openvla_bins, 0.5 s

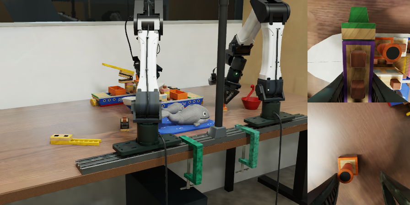R 316 -13 1418, -27 92 29, 3 -29 96, 55. L -32 -70 1367, -12 88 46, 88 -12 46, 31. Camera 379, 0 -97 -24

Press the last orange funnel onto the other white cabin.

126 137 131 128 128 128 147 128 128 128 128 128 128 51
